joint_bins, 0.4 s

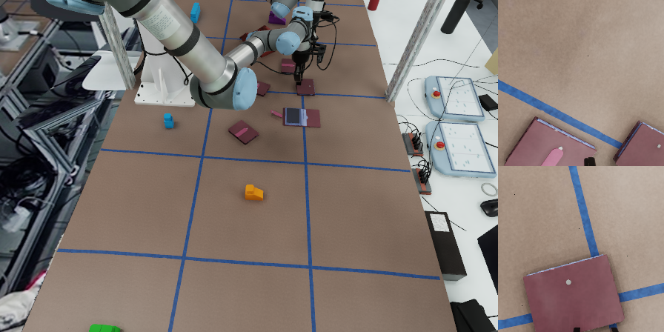R joints 35 -29 60 -80 108 79, 579 10 57, 10 1 -99, -25 -97 -3, 31. L joints -50 -132 -69 -119 -138 -93, 601 175 95, -9 -31 -94, 51 -83 22, 0. Camera 407 -1153 1001, -2 59 -81, 100 6 1

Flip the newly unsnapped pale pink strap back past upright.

123 123 135 127 121 157 91 130 133 118 135 132 128 1
